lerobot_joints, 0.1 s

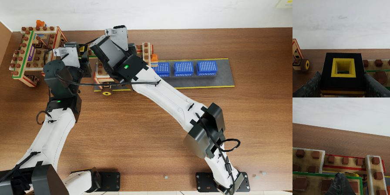R joints 48 131 126 -38 39 23, 474 124 238, 85 0 -52, 7 -99 11, 0. L joints 7 81 46 21 8 3, 445 287 239, 97 0 -26, -1 -100 -2, 44. Camera 60 36 785, 36 1 -93, 0 -100 -1
{"right_j1.pos": 47.8, "right_j2.pos": 130.5, "right_j3.pos": 126.1, "right_j4.pos": -37.6, "right_j5.pos": 39.3, "right_j6.pos": 22.9, "right_grip.pos": 0, "left_j1.pos": 7.1, "left_j2.pos": 81.3, "left_j3.pos": 45.7, "left_j4.pos": 20.5, "left_j5.pos": 7.5, "left_j6.pos": 3.3, "left_grip.pos": 47}

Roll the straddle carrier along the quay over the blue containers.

{"right_j1.pos": 48.2, "right_j2.pos": 130.6, "right_j3.pos": 125.2, "right_j4.pos": -36.4, "right_j5.pos": 41.0, "right_j6.pos": 24.2, "right_grip.pos": 0, "left_j1.pos": 7.7, "left_j2.pos": 81.4, "left_j3.pos": 45.9, "left_j4.pos": 21.9, "left_j5.pos": 6.1, "left_j6.pos": 1.8, "left_grip.pos": 0}
